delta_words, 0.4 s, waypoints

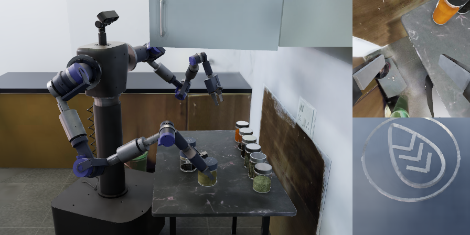R 139 778 1409, 57 79 21, 35 0 -94, 88. L 279 688 2189, 34 92 -17, -43 0 -90, 89. Camera 873, 0 34 94, 100 0 0

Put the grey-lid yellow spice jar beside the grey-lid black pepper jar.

R left 60 down 10 away 69 ccw 9 tipleft 1 close 5 L right 2 up 1 near 1 tipaway 0 open 1
